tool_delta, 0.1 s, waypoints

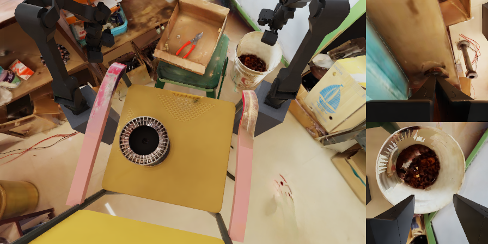R 412 870 656, 2 99 16, 42 -15 90, 45. L -419 883 567, -42 91 0, 18 8 -98, 0. Camera 903, 0 97 25, 100 0 0

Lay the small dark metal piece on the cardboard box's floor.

R500500500500500499499 L498503502499499500500
